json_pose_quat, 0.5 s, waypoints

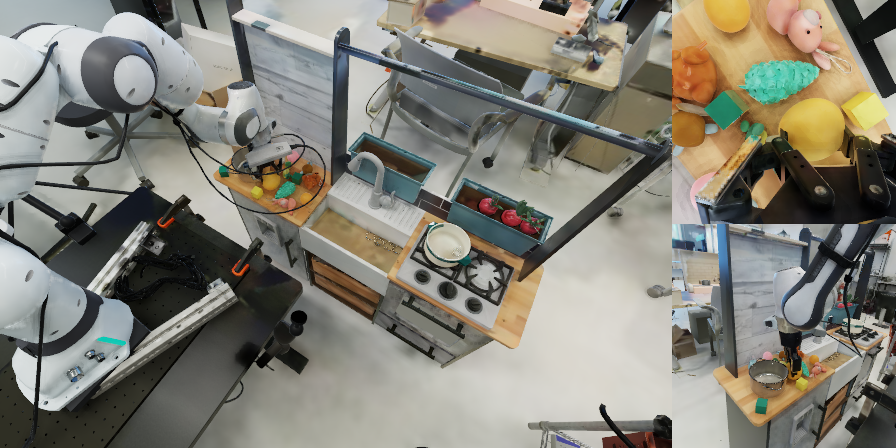R 615 81 34, -6 -16 -99, -87 49 -2, 53. Camera 134 -515 926, 44 29 -85, 56 -83 0
{"arm": {"position": [0.615, 0.081, 0.034], "rotation": [0.065, 0.504, -0.860, 0.053], "gripper": 0.053}}

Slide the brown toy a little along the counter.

{"arm": {"position": [0.620, 0.084, 0.032], "rotation": [0.054, 0.517, -0.853, 0.043], "gripper": 0.077}}
